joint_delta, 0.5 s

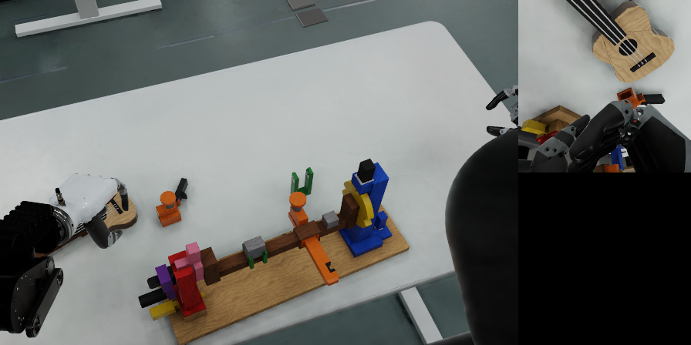R joints 44 -76 3 96 -31 -32 27, 441 -319 205, 44 90 -8, 89 -41 21, 32, tips -46 122 179, -51 176 197, -52 124 145, -72 130 134, -91 136 124. L joints -70 43 16 -66 76 10 -13, 489 268 74, -8 -54 -84, 92 -36 15, 35, tips 52 109 185, 55 180 196, 55 125 144, 76 130 135, 96 133 126. Camera -14 172 858, 56 -15 -82, -26 -97 0

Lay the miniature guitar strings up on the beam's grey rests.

R500500500500500500500504t500500500i500499500 L521501490550463486478506t500501500i500500500
